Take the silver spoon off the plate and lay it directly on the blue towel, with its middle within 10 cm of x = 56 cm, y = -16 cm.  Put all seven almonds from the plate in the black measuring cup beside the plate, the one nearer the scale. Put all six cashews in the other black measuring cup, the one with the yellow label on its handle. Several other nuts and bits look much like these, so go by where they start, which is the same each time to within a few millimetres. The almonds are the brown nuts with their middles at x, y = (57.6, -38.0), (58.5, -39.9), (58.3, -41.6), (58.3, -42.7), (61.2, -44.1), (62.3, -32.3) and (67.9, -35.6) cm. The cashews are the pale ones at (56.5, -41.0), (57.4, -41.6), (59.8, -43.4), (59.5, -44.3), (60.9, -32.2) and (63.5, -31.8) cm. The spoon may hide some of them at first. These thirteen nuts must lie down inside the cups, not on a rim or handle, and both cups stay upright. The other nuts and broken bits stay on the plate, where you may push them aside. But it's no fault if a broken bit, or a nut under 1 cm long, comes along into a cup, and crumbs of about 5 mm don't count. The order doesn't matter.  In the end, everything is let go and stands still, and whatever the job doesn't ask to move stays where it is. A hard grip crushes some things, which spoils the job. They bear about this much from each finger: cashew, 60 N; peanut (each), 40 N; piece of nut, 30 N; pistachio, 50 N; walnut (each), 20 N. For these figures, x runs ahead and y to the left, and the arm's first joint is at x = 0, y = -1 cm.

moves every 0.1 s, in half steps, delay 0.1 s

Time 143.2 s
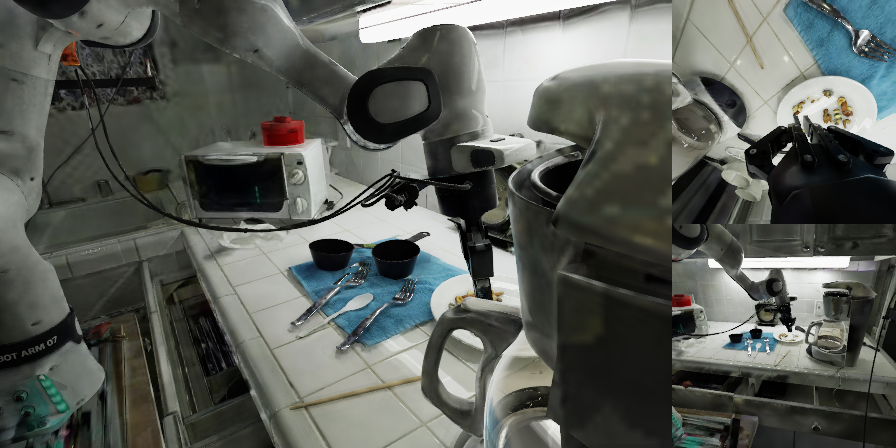C521 R546581365515597480520517597014e426474386

R533524472492506497500
R529524478493502499500
R525522483493500499500
R524522485
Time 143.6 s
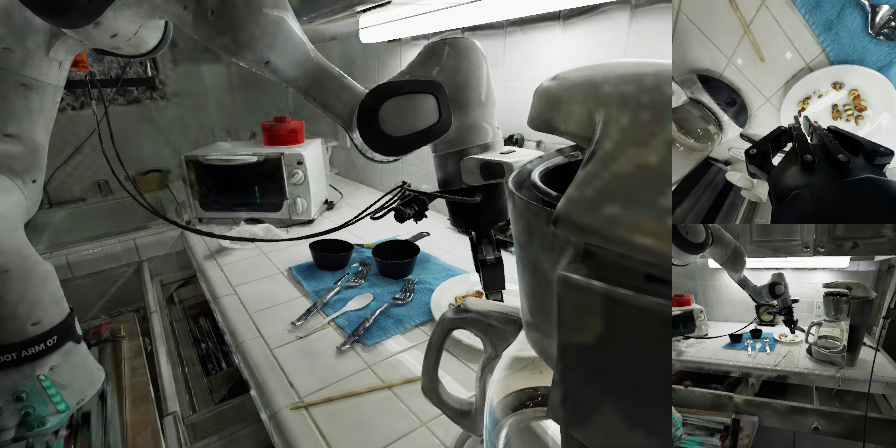C521 R549584362515596478523519595014e429477386

R523522488
R520522487
R520522487
R520522490
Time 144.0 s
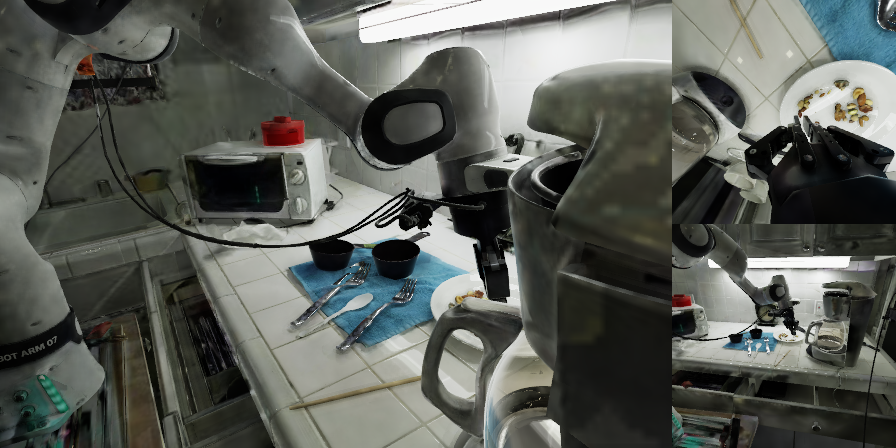C521 R551587362516596477523520595014e430479387

R518516491
R516512492
R514508493
R512506494
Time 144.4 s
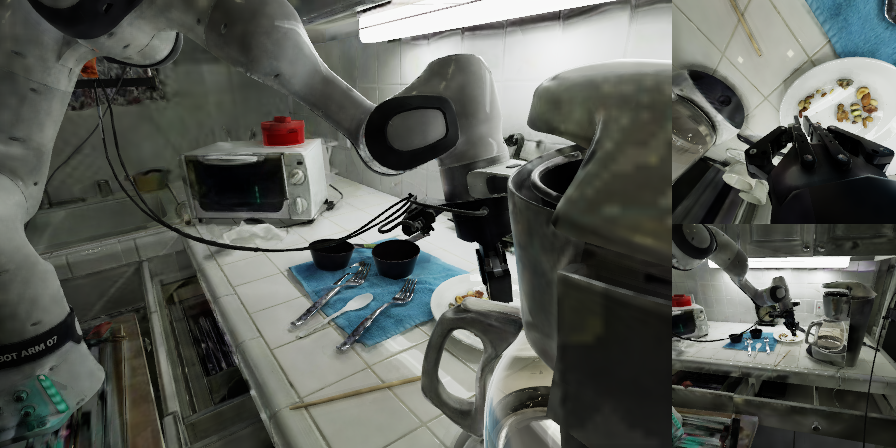C521 R551588361516596476523520595014e432480387

R512506492
R510506493
R507506496
R504504498
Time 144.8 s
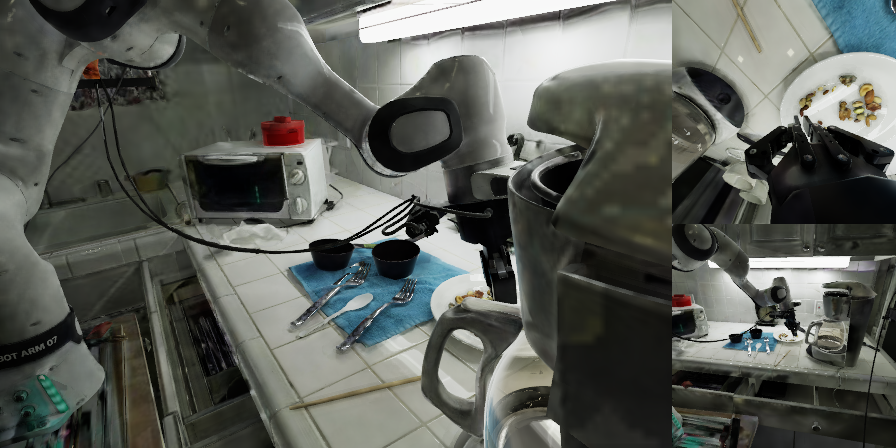C521 R553589360516596476523520595014e433481387

hold
hold
R496496500
R496498500
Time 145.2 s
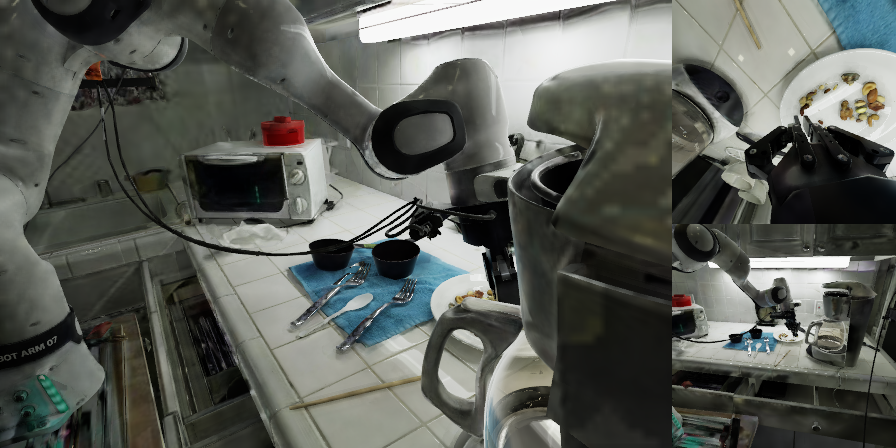C521 R554589360516595475523521595014e433482386

R496498500
R496498500
R496498500
R496498500
R496498500
R496498500
R496498500
R496498500
R496498500
R496498502
R498496501
R498496501
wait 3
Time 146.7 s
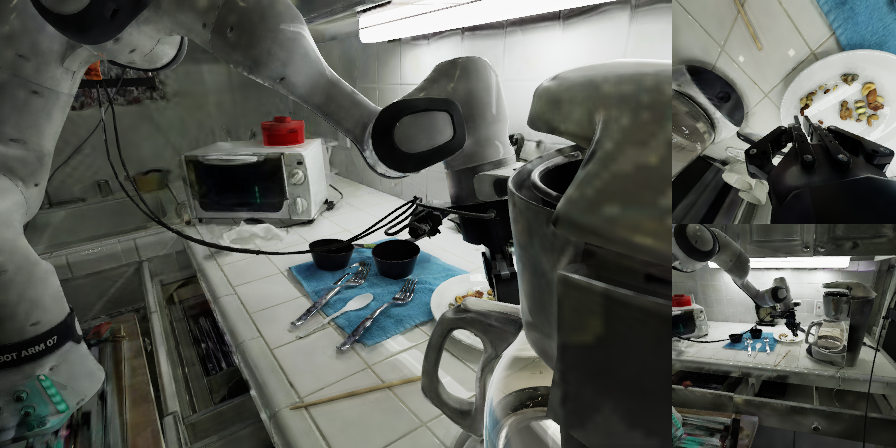C521 R553589360516596475523521595014e433482386

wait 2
R500506500
R501508502
R504516503
R505522502
R505524502
R508528498
R510530497
